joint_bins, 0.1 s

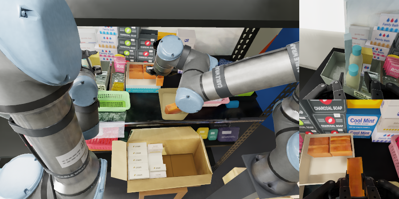R joints -24 -102 -119 -39 61 71, 450 -27 113, 50 -6 -86, -12 -99 -1, 25. L joints -94 -96 -156 41 105 -10, 435 304 174, 84 20 -50, 23 -97 0, 47. Camera -175 125 725, 62 -11 -78, -11 -99 6

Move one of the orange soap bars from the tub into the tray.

127 126 131 129 129 124 0 128 128 128 128 128 128 135
